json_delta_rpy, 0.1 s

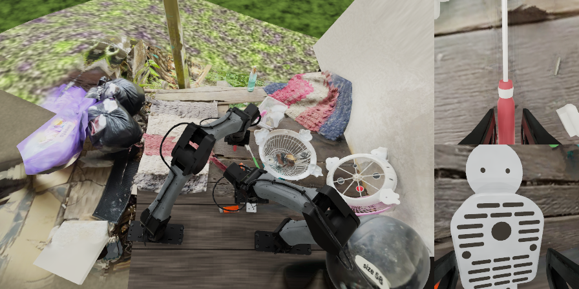R 159 -117 35, 21 -17 -96, 3 -98 18, 75. L 407 -48 18, 18 -1 -98, -8 -100 0, 25. Camera -161 16 957, 51 2 -86, 7 -100 2

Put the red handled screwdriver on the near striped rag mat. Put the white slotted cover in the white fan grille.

{"right": {"position": {"x": -0.3, "y": 0.0, "z": -0.2}, "grip": 0.72}, "left": {"position": {"x": -0.3, "y": 0.6, "z": -0.4}, "grip": 0.20}}
